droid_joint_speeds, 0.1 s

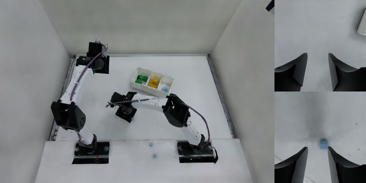R joints 64 126 99 -53 -1 1, 184 83 31, 5 17 -98, 89 -45 -3, 39. L joints -11 95 96 -52 -7 -3, 410 243 243, 65 -2 -76, -8 -100 -5, 44. Camera -179 38 963, 52 0 -86, -1 -100 0

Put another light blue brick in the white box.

[0.00, 0.00, 0.02, -0.09, 0.00, -0.01, 0.57, 0.00, 0.00, 0.02, -0.01, 0.00, 0.00, 0.53]
